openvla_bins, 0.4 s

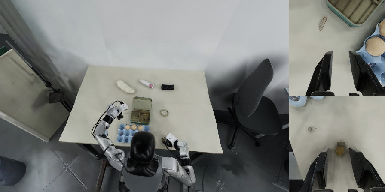R 152 337 1116, -67 -1 74, 55 -68 48, 32. L -173 153 1133, 27 39 88, 52 71 -47, 26. Camera 1119, 1 -56 -83

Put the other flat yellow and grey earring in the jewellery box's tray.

129 128 129 128 128 128 55 128 128 128 128 128 128 80
